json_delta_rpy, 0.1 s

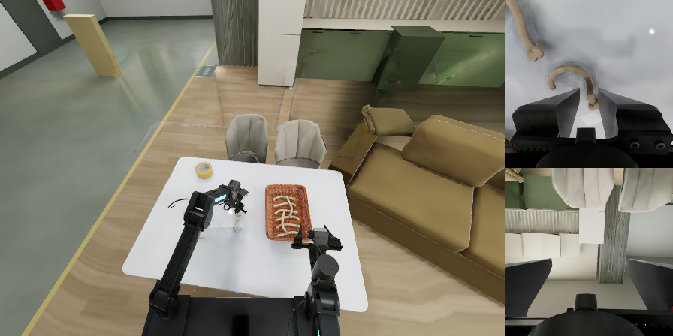R 247 -269 322, 99 -7 -13, 7 100 -3, 86. L 505 57 14, 18 -17 -97, 66 75 -1, 21. Camera -90 -53 1052, 66 2 -75, 1 -100 -1

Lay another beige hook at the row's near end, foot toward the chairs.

{"left": {"position": {"x": -0.1, "y": 2.5, "z": 6.9}, "rotation": {"roll": 0.4, "pitch": -0.1, "yaw": -0.8}, "grip": 0.26}}
